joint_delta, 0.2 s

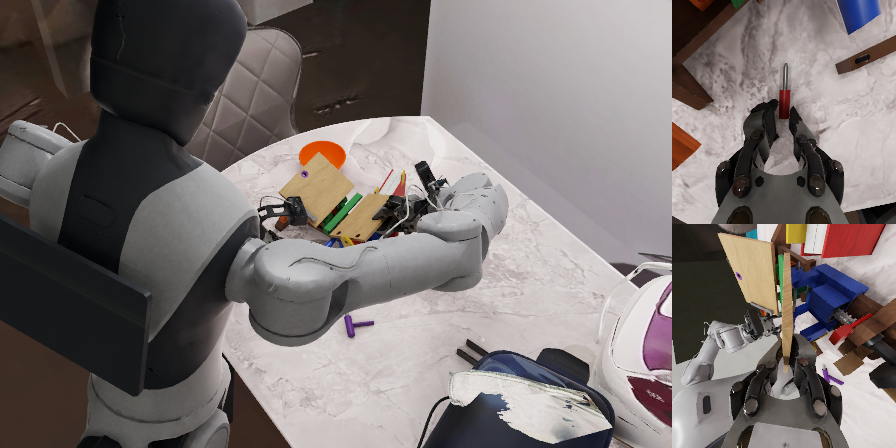R joints -3 -57 -24 -46 69 -20 68, 492 -128 138, -8 85 -52, 4 -52 -85, 7. L joints 44 -56 -13 -99 41 21 -46, 382 42 14, 37 -34 -86, -67 -74 0, 13. Camera -613 -669 1398, 60 35 -72, 50 -87 0

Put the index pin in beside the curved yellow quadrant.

R500500500500500500500493 L496510494479494504490487
